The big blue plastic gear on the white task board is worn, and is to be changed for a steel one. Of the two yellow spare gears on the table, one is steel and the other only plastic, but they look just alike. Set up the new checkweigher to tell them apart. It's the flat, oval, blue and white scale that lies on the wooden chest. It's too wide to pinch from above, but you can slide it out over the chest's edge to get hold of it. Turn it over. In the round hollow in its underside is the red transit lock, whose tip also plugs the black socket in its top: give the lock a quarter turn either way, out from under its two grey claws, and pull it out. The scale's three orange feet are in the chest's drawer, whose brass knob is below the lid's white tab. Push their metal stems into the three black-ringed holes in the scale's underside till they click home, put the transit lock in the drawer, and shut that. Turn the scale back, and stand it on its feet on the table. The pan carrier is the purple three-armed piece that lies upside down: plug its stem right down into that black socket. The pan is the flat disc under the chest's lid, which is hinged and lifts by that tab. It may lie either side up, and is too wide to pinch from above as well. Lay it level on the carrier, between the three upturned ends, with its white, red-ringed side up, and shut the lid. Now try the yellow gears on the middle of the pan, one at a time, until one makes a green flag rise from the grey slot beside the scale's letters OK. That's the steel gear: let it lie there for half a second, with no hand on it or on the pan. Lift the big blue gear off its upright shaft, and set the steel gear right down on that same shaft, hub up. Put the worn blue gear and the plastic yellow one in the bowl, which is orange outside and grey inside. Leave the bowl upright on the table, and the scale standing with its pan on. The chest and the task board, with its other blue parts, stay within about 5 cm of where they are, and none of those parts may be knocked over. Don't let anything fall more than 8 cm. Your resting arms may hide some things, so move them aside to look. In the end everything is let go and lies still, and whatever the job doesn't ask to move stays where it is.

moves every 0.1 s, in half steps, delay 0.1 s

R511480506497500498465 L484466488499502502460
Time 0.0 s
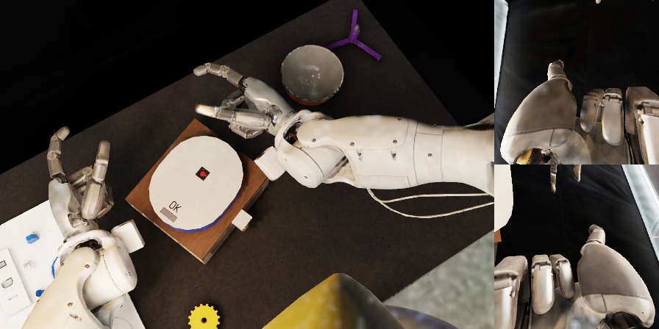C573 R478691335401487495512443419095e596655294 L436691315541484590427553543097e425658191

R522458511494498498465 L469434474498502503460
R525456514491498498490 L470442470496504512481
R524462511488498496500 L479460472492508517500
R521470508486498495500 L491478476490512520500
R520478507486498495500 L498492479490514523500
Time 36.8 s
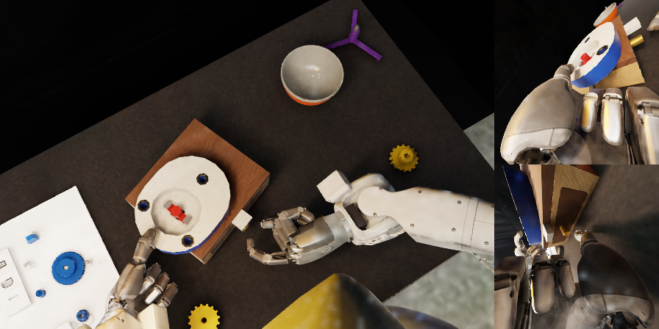C573 R504730285416543533553550568039e620674267 L459716279547500588501600499054e420652168

L491498473
L490498477
L488472473
L488446466
L488420479
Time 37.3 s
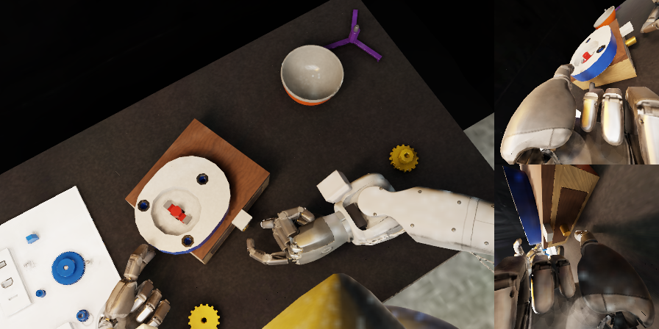C573 R504730285416543533553550568039e620674267 L457711271548500588501600499054e420647161

L492402491
L499396504
L504394511
L502440507
L499486502
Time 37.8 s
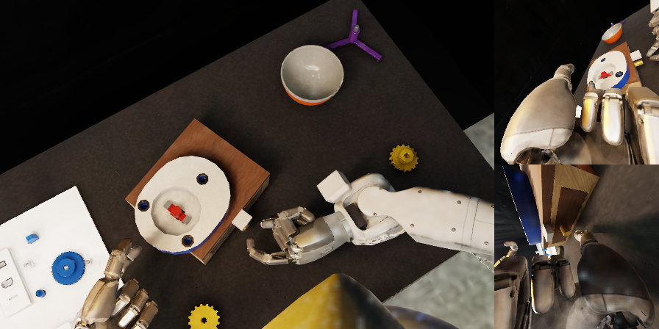C573 R504730285416543533553550568039e620674267 L456686271547500588501600499054e419636154

hold
hold
R491504506
R483508510
R478508509
R478508509
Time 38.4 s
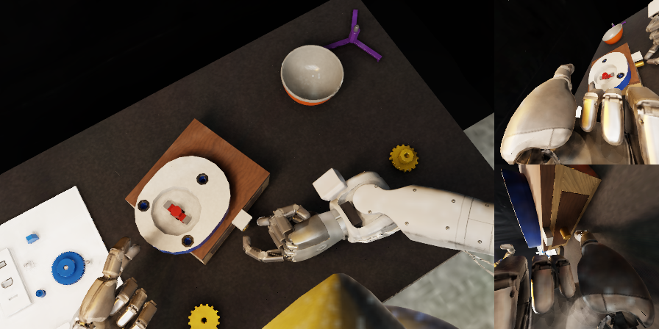C573 R501731287416543534553550568039e618676268 L456686271547500588501600499054e419636153

R480508510
R479508512e478500519
R488506503500498500460e487494518
R497502498500500500460
R500502497501500498486
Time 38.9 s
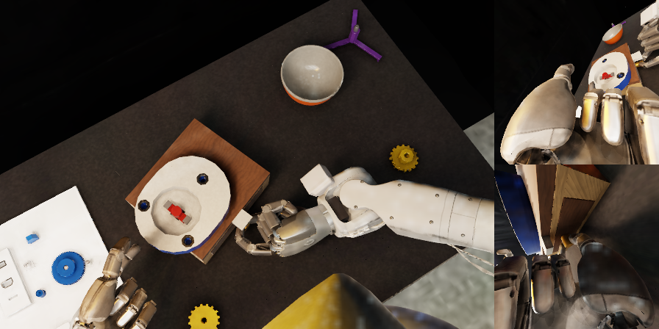C573 R497732289416543533553551568017e613677270 L456686271547500588501600499054e419636153

R501502498501500498485
R512502491501500498485
R520502483
R523504480
R524504481502498497490
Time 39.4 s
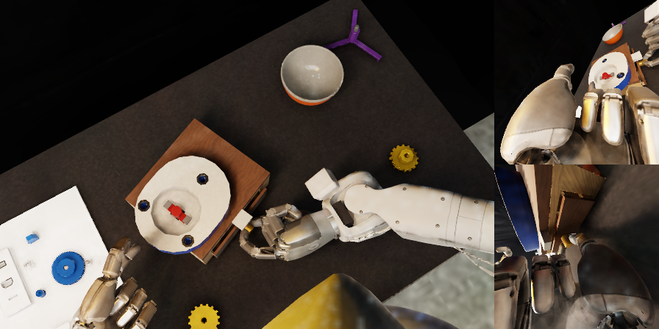C573 R499732287416543534553550568017e616676270 L456686271547500588501600499054e419636153

R522502481
R522502481
R524504481502500497490
R524504481
R523504480
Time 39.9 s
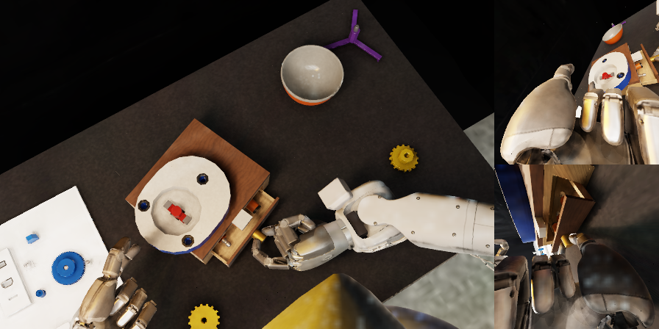C573 R505732282417544535554548569017e621673268 L456686271547500588501600499054e419636153

R523504480502498497490
R523504480
R524504481
R524504478502500497490
R524504478
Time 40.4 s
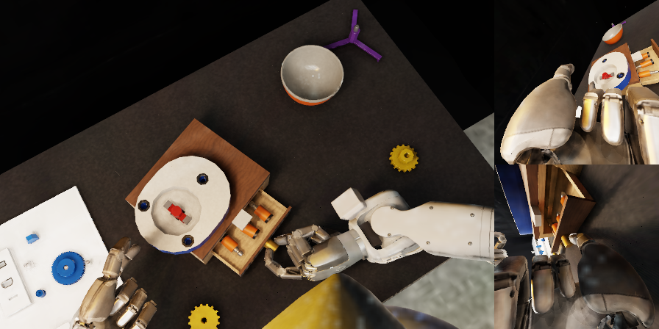C573 R511732278417544535555546570017e625669267 L456686271547500588501600499054e419636153

R524504481
R523504480502498497490
R523504480
R524504481
R526504479502498497490
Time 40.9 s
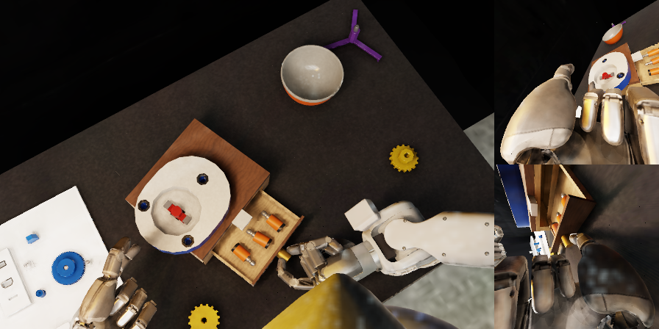C573 R516732273418544536555544571017e629665266 L456686271547500588501600499054e419636153

R523504480
R514504488502500497521
R505504494500500497521
R502504497500498497516
hold
